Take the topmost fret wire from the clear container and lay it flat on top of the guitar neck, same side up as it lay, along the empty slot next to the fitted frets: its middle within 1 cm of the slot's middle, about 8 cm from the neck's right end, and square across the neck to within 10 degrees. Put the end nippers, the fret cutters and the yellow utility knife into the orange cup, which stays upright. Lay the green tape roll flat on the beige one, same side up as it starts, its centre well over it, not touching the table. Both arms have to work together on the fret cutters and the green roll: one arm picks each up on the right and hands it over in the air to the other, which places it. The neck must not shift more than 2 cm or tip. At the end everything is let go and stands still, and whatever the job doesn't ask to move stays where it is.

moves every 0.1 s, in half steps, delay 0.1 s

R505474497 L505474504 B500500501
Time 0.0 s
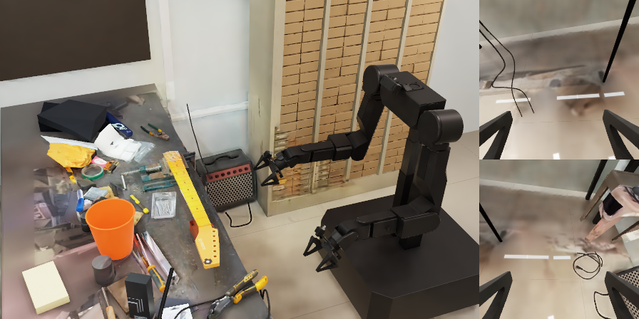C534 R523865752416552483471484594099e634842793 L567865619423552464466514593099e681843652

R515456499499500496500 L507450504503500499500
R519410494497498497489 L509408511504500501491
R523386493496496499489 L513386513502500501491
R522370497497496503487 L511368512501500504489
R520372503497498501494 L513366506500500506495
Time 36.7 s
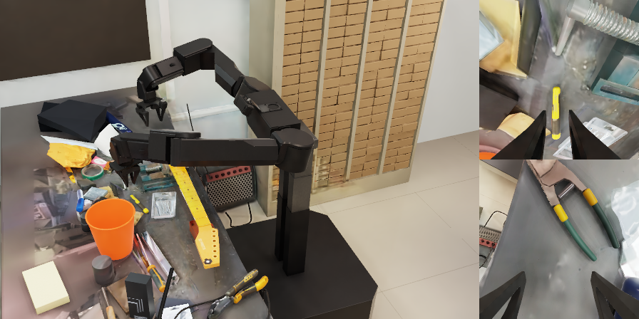C534 R413803766511598482429495430070e466733806 L405802655505600499579497561024e464726614

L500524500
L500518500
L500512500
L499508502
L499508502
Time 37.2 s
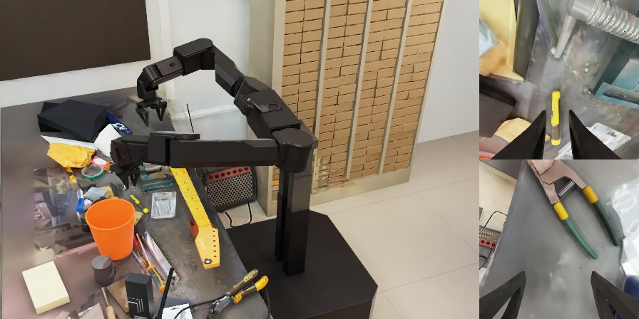C534 R413803766511598481428495431070e466733807 L405804655505600499579497561024e463728614

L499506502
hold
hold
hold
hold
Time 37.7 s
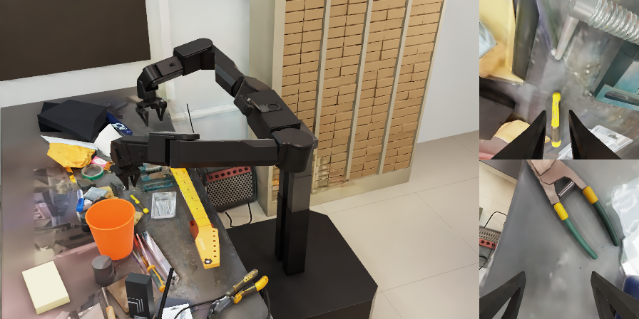C534 R413803766511598481428495431070e466733807 L405805655505600498579497561024e463728615

L501506498501502498500
L500512500499502496500
L498514499500502494500
L497514501502502494500
L498512499504500495500
L498510499502500494500
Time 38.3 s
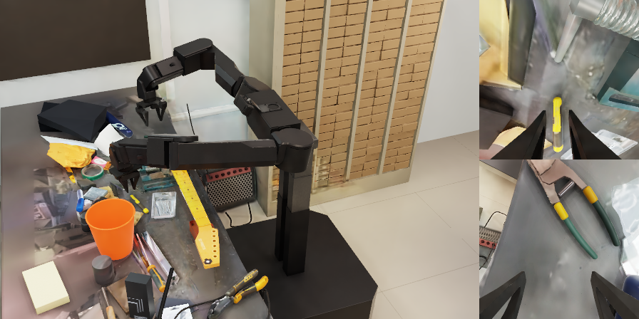C534 R413803766511598481428495431070e466733807 L405808654508600498580495560024e461731616

L499510502502500494500
L498512506504500495500
L501512504504500495500
L501512503
L501512503
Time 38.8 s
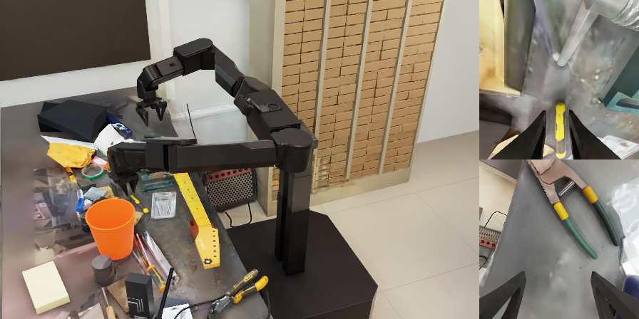C534 R413803766511598481428495431070e466733807 L404811654511599498580492559024e460734617

L503510503
L503512503
L503512505
L501512503
L501512503
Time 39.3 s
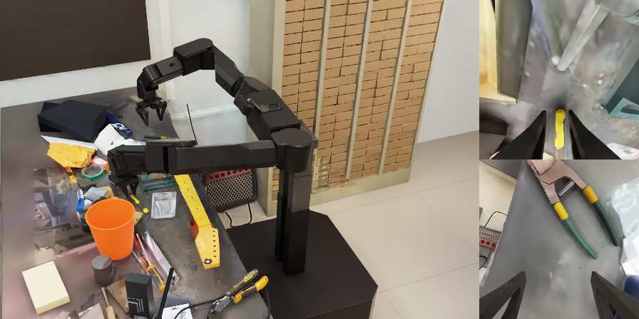C534 R413803766511598481428495431070e466733807 L404814654512599499580491559024e460736617

L500510500
L500500500
hold
hold
hold
L500498500500500500476
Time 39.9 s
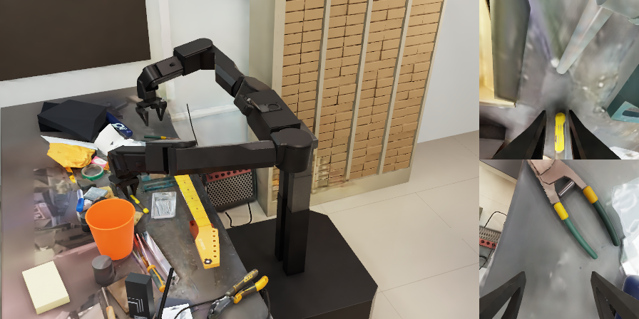C534 R413803766511598481428495431070e466733807 L404815654512599499580491559024e460737617

L500496500500500500476
L500496500500500500490
L499496502500500500491
L499496502500500500491
L499496502500500500491
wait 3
L500462500499494510491
L500426500494488517491
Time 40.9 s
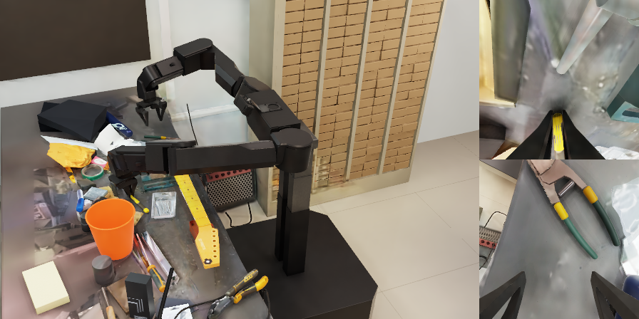C534 R413803766511598481428495431070e466733807 L404814654511599499579492561010e460735617

L504386495494488523491
L497374484497482528491
L501386477500478525491
L502392482507478523491e545440454
L499400479510476522491e543450453
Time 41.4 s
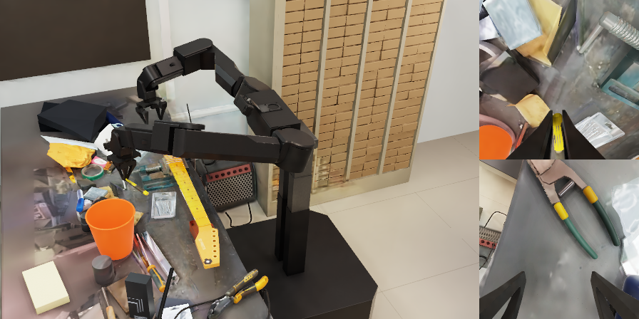C534 R413803766511598481428495431070e466733807 L402790651491599494566510575010e468717612

L495406471511474523491
L494410460510474522491
L497414457510474522491
L497426444508470521491
L498434436506470519491
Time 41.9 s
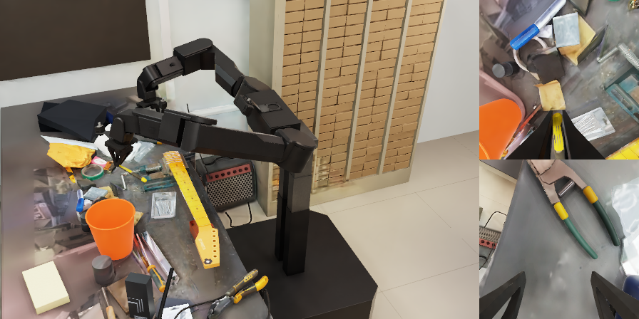C534 R413803766511598481428495431070e466733807 L399770641473596495541516590010e477707604

L499448432505474516491
L500456430503474516491
L502470444502480513491
L502472444500482513491
L503476434498478512491
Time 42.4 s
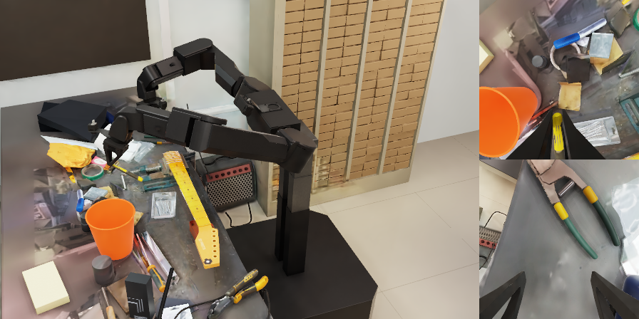C534 R413803766511598481428495431070e466733807 L397760627462592491517517597010e484703597

L503478427498478512491
L502476425498478512491e523506463
L500476424498476514491e520510465
L500484435503478511491
L499486434501480511491
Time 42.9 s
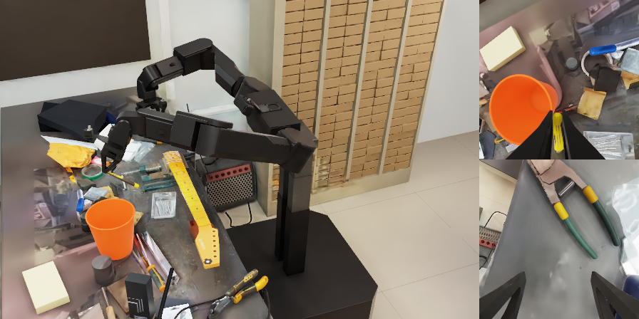C534 R413803766511598481428495431070e466733807 L396755610456587479495520598010e488703591

L496484429500478513491
L497484425500476513491
L497482419500474513491
L499482415498474514491
L499484422498476512491e509518472
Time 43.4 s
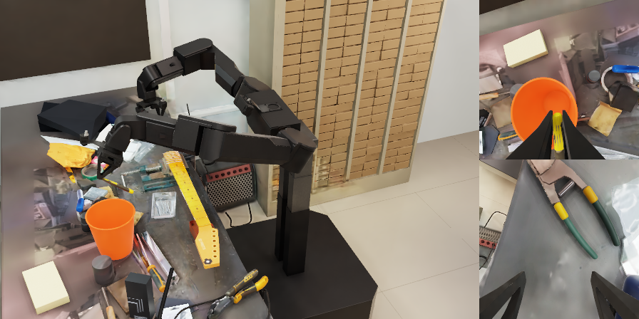C534 R413803766511598481428495431070e466733807 L395751596451582471475519595010e491704587

L500500422498474512491e504528470
L499522432503474511491
L500524443499478508491
L503524459499484508491
L504524470500488506491
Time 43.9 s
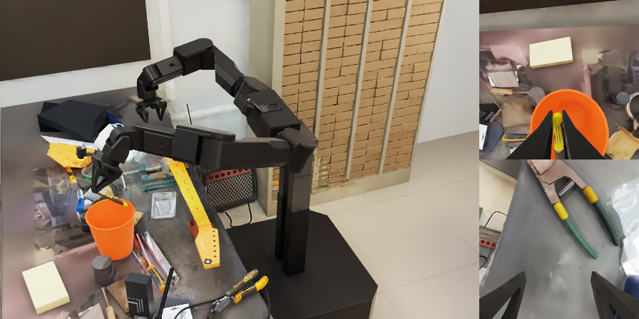C534 R413803766511598481428495431070e466733807 L394753581452577458455519587010e490708584

L506532481499492502491
L503526491
L504520495499498502491
L504516493
L504516493500498500491
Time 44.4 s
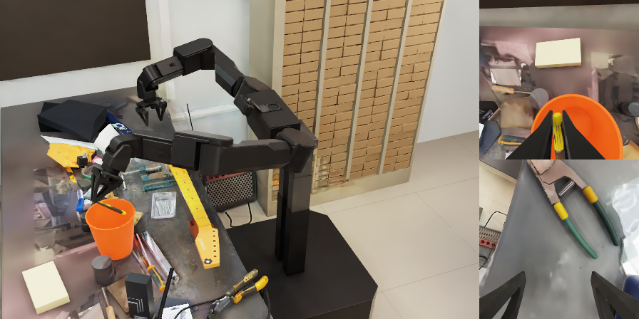C534 R413803766511598481428495431070e466733807 L395759577453575454448518584010e489712583

L505516491501496503491
L503514491501496503491
L504512495
L504506495
L504500495
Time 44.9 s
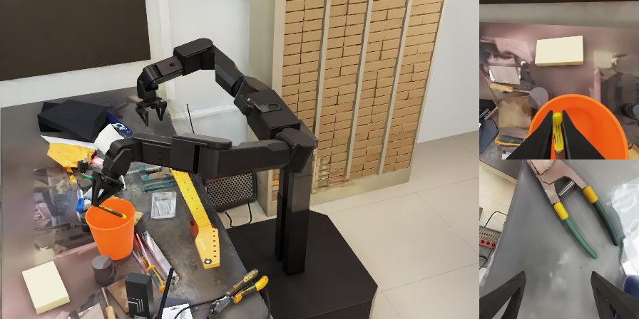C534 R413803766511598481428495431070e466733807 L395762576454575453446518582010e488714582

L504500495
L503500497
hold
hold
hold
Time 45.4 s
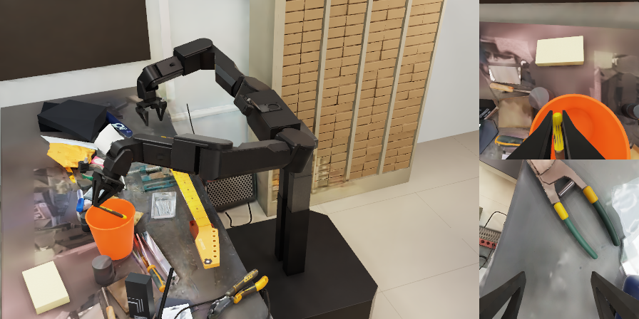C534 R413803766511598481428495431070e466733807 L395762576453575454446517582010e488714581

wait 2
L499530496
L500560494
L504584495
L503576499
L501538503
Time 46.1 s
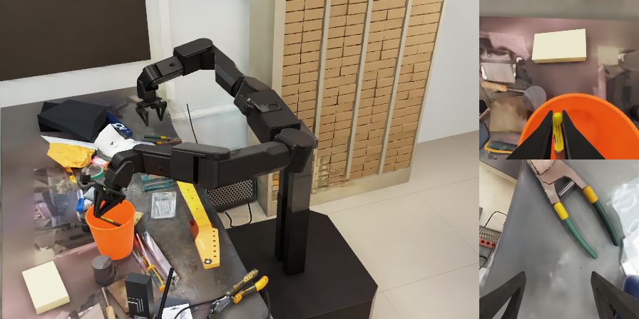C534 R413803766511598481428495431070e466733807 L395773574453575453446518582010e487720579

L499524504
L500526500
L500534500
L502526501
L500514500
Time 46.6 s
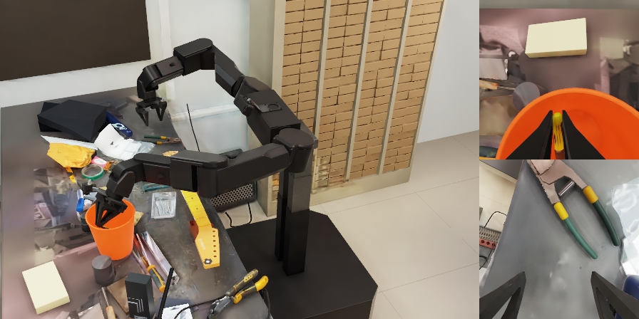C534 R413803766511598481428495431070e466733807 L395781575453575454446518583010e485726577

L500508500e497516495
L500514500e498520493
L503524503
L501520503
L499512502
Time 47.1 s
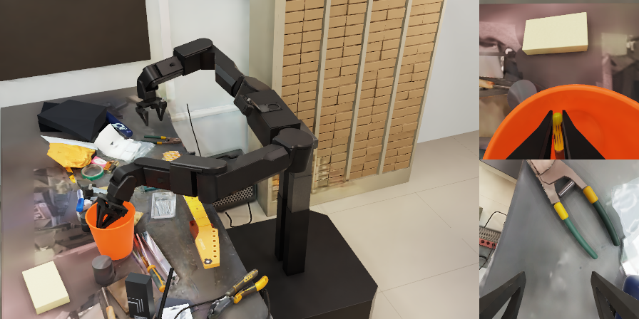C534 R413803766511598481428495431070e466733807 L395785575453575454446518583010e485729576

L500510500
L500506500
hold
hold
hold
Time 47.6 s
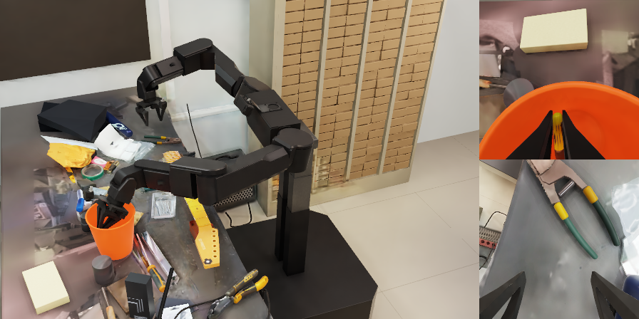C534 R413803766511598481428495431070e466733807 L395787575453575454446517583010e484731576

L500498500499500502514
L500498500499500502513
L500500500500500500512
hold
hold
hold
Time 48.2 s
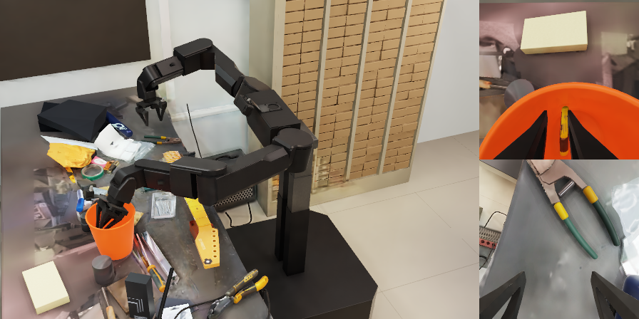C534 R413803766511598481428495431070e466733807 L395786575452575453446517583022e485730576

hold
L507470504
L514438509
L518398516
L522384516
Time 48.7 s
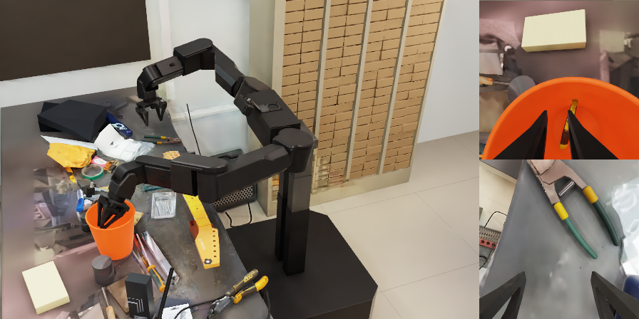C534 R413803766511598481428495431070e466733807 L397781577454576454446517583022e486727576

L540402526501500503505
L558420536506500502505
L564442542508502501511e546466482
L562454542509504503508e543478478
L557464544509504503505
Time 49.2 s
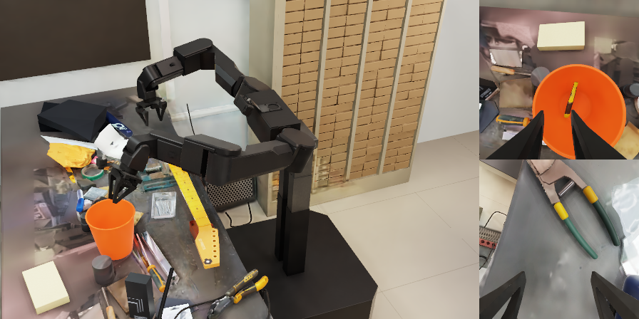C534 R413803766511598481428495431070e466733807 L409761582454577456444513582031e495714575

L540474532506504502500
L541468522505506504506
L561478512506502502506
L578474507508500503500
L549476512505504504500
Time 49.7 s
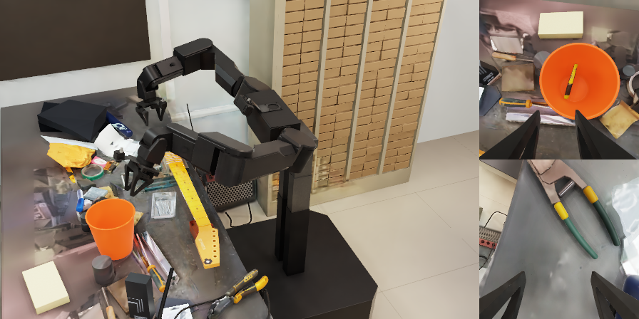C534 R413803766511598481428495431070e466733807 L421757587453579460444508582038e503712571

L546486502
L561496488
L577492477502500501500
L551492485
L547500486
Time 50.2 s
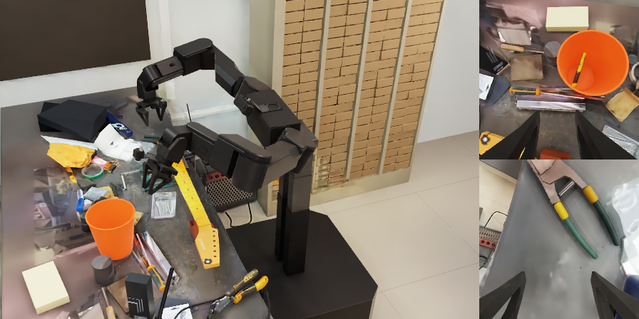C534 R413803766511598481428495431070e466733807 L435754584451578462444505583038e516711564

L556508476
L573506463
L549502474
L545502479
L552502475
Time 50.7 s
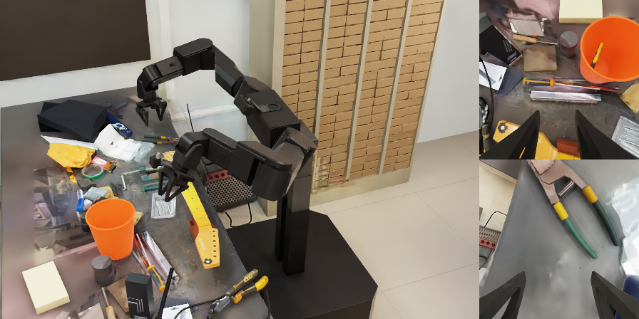C534 R412803766511598481428495431070e466733807 L447756578452579463444505583038e530714559

L570502460
L549502474
L545504479
L552504477
L570504462
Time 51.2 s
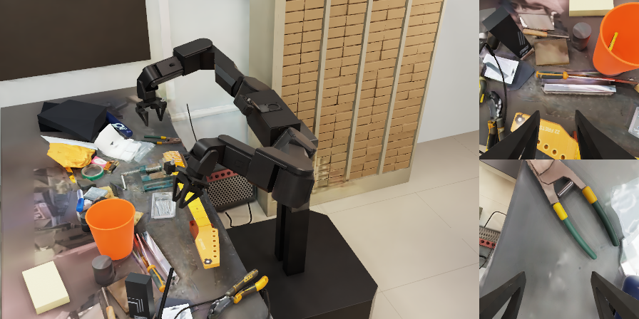C534 R412803766511598481428495431070e466733806 L459758571451579463445506584038e544717556

L546504475
L545504479
L552504475
L570506462
L546508475e555556493
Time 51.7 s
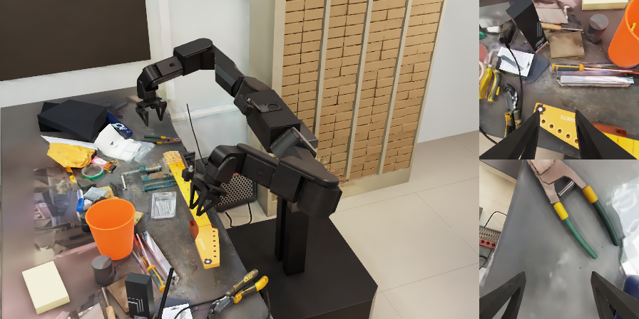C534 R413803766511598481428495431070e466733807 L472759563451579462445506583038e561725553

L541510478502500501505e548560495
L546516475503502499505
L563518462505494504500
L540506475503496505500
L532514479503496503509
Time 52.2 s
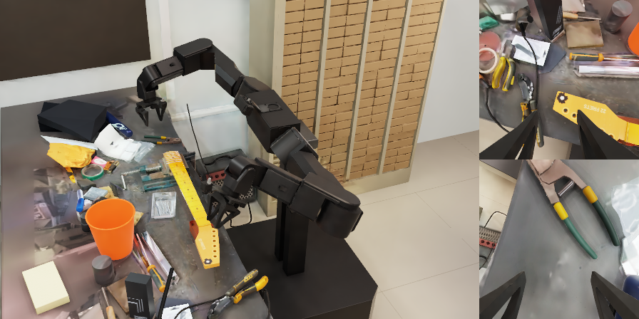C534 R412803766511598481428495431070e466733807 L485763555452579462443505582042e576742553

L539524473502496501509
L551536460506490502506
L534522473505492504500
L521526473504490501515e529510514
L523538470504490499515e531502514
